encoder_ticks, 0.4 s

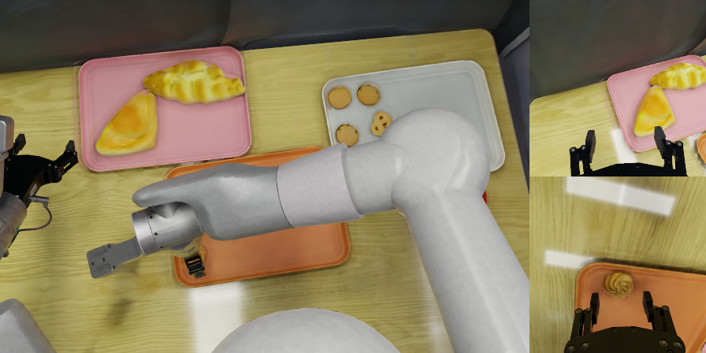R joints 77 -7 -110 -79 54 68 25, 292 119 46, 1 -1 -100, 98 19 1, 53. L joints 2 9 -23 -116 22 52 -58, 461 312 183, 78 -24 -58, -28 -96 1, 71. Camera 113 25 1140, 25 -4 -97, -15 -99 0
2926,1968,802,1148,2658,2819,2329,53,2076,2154,1782,727,2297,2642,1384,71

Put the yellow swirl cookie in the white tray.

2939,1961,785,1150,2697,2806,2307,54,2076,2154,1782,727,2297,2642,1384,71
